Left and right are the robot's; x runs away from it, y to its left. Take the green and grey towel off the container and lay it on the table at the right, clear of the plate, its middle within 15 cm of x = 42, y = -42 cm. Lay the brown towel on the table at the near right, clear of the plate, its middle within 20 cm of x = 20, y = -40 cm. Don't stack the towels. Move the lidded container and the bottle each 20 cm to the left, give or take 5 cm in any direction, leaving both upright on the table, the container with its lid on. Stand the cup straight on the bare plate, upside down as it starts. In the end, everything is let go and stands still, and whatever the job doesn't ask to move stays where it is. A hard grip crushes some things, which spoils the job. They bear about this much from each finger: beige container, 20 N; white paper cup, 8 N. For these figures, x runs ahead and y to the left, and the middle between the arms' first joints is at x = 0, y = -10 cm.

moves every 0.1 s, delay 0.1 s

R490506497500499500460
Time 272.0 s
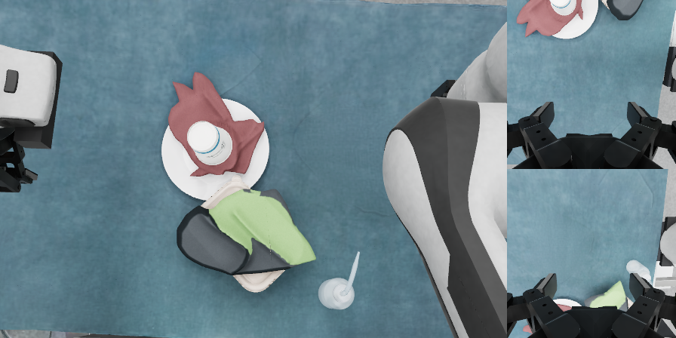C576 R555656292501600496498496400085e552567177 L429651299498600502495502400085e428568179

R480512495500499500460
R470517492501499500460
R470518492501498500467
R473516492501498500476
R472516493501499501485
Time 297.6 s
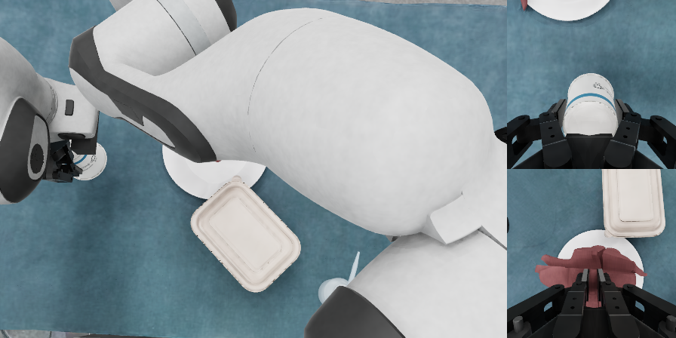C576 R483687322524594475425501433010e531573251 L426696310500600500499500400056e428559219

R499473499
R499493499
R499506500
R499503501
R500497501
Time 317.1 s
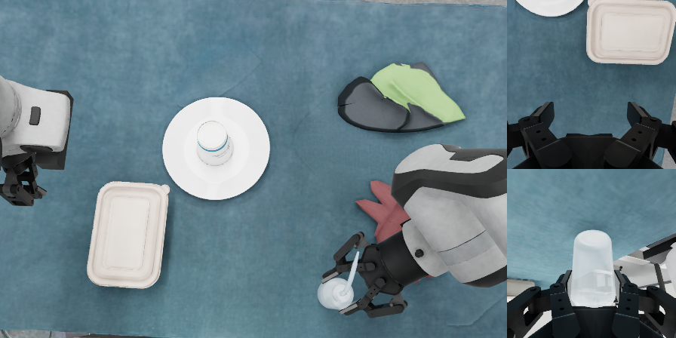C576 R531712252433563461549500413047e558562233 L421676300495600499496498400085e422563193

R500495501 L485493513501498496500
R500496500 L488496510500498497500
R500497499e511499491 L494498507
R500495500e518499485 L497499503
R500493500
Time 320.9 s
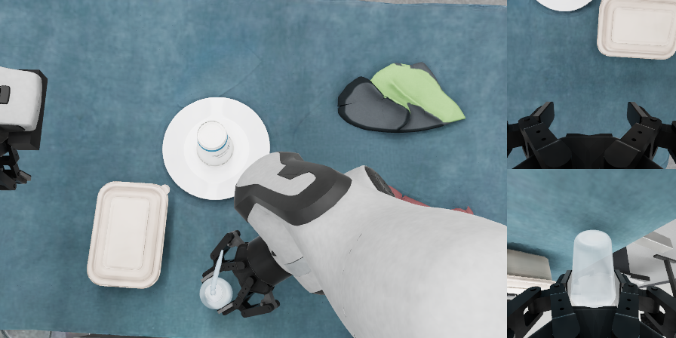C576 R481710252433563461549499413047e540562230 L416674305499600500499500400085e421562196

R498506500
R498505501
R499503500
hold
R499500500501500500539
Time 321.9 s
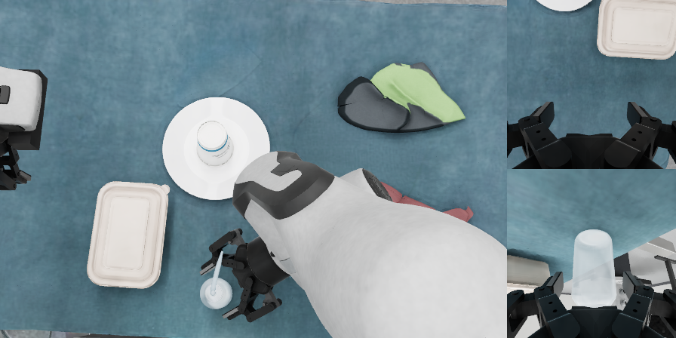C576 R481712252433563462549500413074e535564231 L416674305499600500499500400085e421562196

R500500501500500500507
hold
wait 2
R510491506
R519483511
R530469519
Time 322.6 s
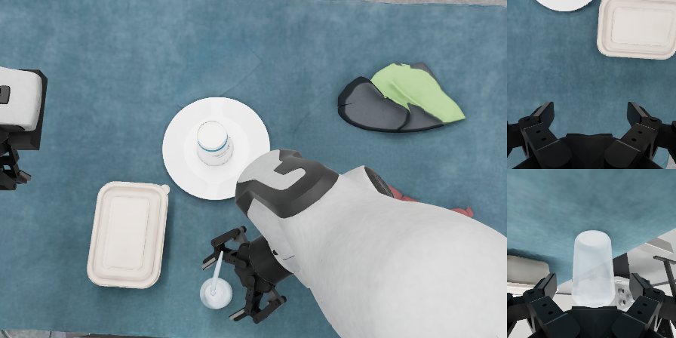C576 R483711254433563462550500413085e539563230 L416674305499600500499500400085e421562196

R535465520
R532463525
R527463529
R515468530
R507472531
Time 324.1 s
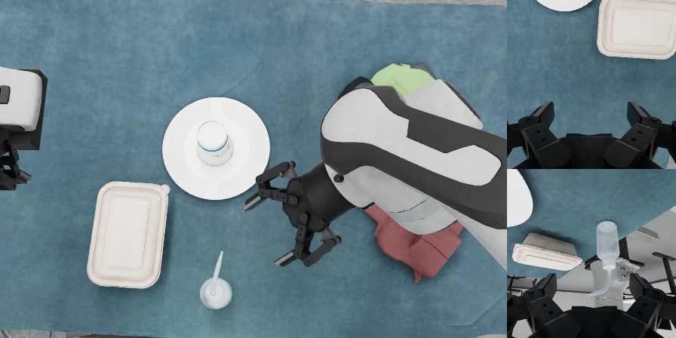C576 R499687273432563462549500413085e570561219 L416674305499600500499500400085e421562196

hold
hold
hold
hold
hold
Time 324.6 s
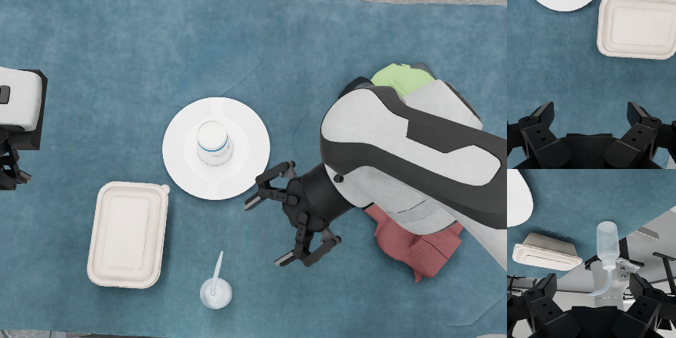C576 R499687273432563462549500413085e570561219 L416674305499600500499500400085e421562196

hold
hold
hold
hold
hold
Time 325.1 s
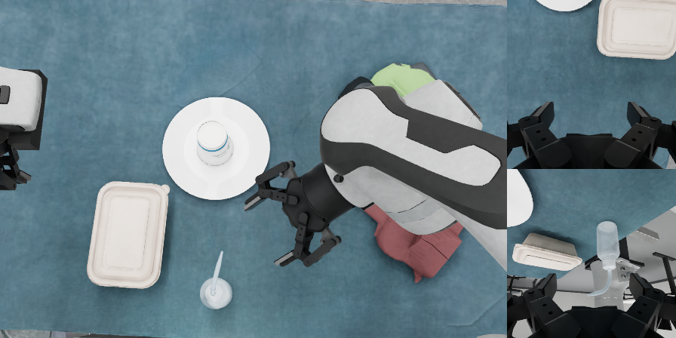C576 R499687273432563462549500413085e570561219 L416674305499600500499500400085e421562196

done
